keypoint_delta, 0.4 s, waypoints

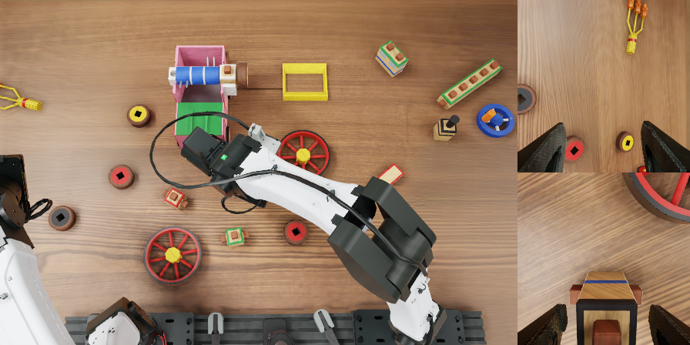R -18 843 260, 11 96 24, 90 0 -43, 54. L -410 668 218, -40 75 53, 1 -57 82, 49. Camera 905, -1 95 32, 100 1 0

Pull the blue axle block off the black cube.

R500501499535500483464500516 L500500500501498504500503497
